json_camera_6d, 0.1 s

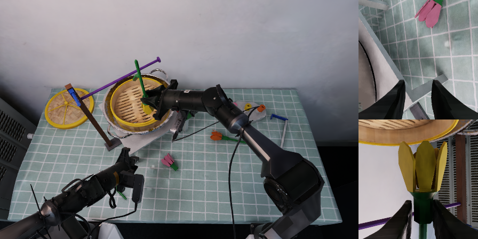R -100 -67 665, -88 -11 45, -34 81 -48, 19. L -153 151 734, 30 -11 95, -17 97 17, 26. Camera 849, 0 -50 -87
{"right": {"position": [-0.100, -0.067, 0.665], "rotation": [0.314, 0.577, 0.754, -0.344, 0.809, -0.476], "gripper": 0.019}, "left": {"position": [-0.153, 0.151, 0.734], "rotation": [0.939, 0.210, -0.272, -0.168, 0.971, 0.169], "gripper": 0.026}}

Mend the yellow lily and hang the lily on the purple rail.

{"right": {"position": [-0.099, -0.069, 0.665], "rotation": [0.310, 0.581, 0.752, -0.350, 0.806, -0.478], "gripper": 0.000}, "left": {"position": [-0.167, 0.175, 0.749], "rotation": [0.926, 0.332, -0.180, -0.328, 0.943, 0.050], "gripper": 0.027}}
